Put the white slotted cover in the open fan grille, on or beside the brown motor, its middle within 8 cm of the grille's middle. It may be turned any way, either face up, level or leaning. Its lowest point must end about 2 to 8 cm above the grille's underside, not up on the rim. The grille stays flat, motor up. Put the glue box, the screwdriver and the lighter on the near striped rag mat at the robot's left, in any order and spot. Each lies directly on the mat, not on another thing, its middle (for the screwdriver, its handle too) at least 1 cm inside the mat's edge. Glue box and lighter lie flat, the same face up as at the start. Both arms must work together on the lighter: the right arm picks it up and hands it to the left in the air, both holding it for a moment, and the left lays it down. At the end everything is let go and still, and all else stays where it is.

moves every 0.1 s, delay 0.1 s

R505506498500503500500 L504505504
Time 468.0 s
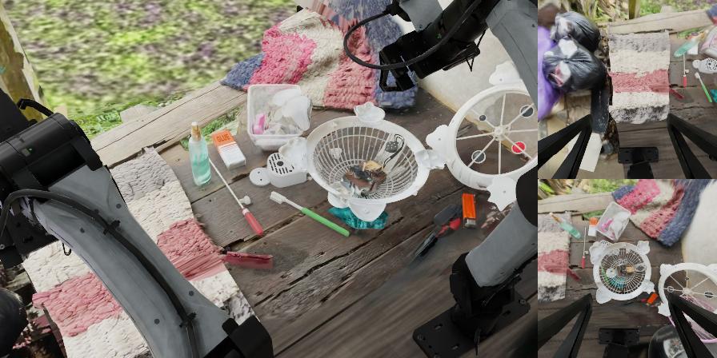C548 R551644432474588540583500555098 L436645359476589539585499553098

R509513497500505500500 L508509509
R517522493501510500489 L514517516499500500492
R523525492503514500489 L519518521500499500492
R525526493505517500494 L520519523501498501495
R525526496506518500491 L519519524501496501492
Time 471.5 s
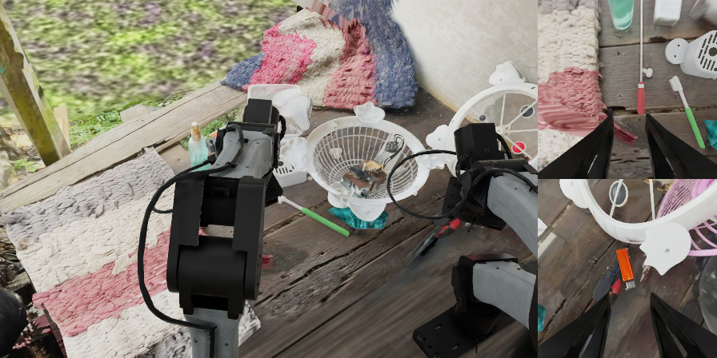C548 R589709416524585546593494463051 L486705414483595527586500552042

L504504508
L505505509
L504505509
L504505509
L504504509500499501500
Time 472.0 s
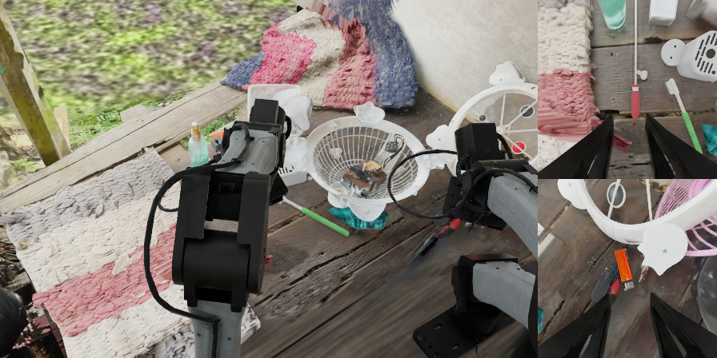C548 R589708416525585546593493463051 L488708416483595527585500552042

L504504508
L503503506
L502502504
L502501503
L501500503
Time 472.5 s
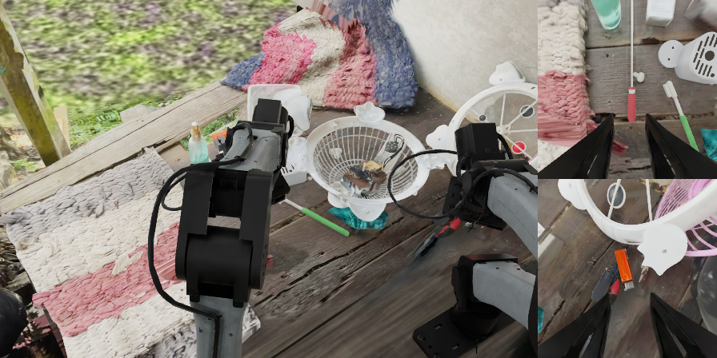C548 R589708416525585546593494463051 L489709418483595527585500552042

L501500503
hold
hold
L499501498
L499501498
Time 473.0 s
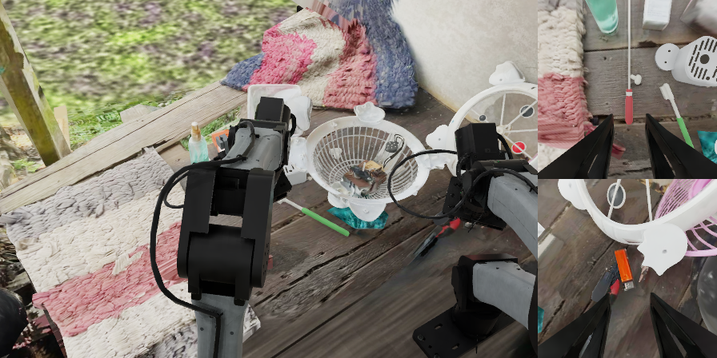C548 R589708416525585546593494463051 L489709419483594528585500553042

L499501498
hold
hold
hold
hold
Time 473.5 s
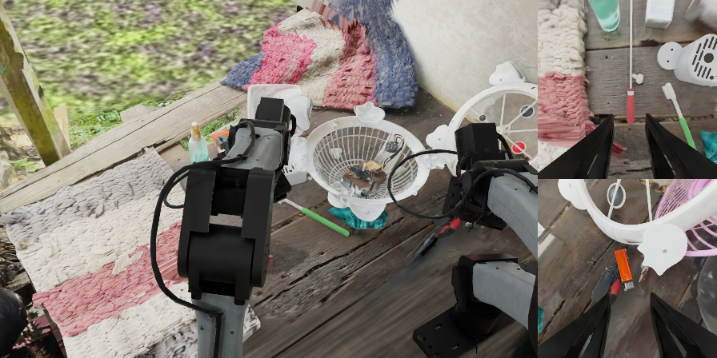C548 R589708416525585546593494463051 L489709419482595527585501553042

hold
R500504501500500500493 L500504500500500500493
R501507503500500500493 L500508501500500500493
R502514506 L500516502
R503518511 L499524503
R503520513 L499528502
R502518516503498500500 L499529502
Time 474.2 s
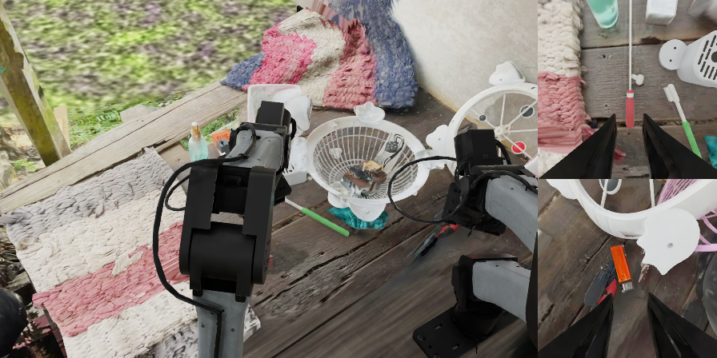C548 R591715416526587543592492461045 L489714419482595526585501553035

R501512518505497500500 L499524503
R500508518506497501500 L499520504
R499504517506497501500 L498514503
R498502514505497501500 L498511502
R498500511504498501500 L498508501
